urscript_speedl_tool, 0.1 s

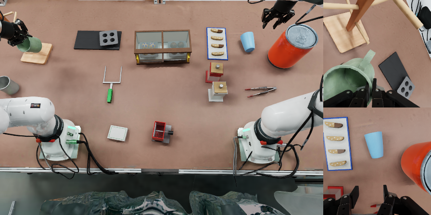R 541 758 729, 0 100 -1, 100 0 -8, 50. L -676 764 677, 13 87 48, 51 -48 71, 8. Camera 1034, -1 93 36, 100 1 0

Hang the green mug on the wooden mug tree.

speedl(in_tool([0.000, 0.000, 0.000, 0.00, 0.00, 0.00]), a=5) # right
rq_move(113) # right
speedl(in_tool([0.033, 0.084, -0.040, -0.26, 0.11, 0.50]), a=5) # left
rq_move(255) # left
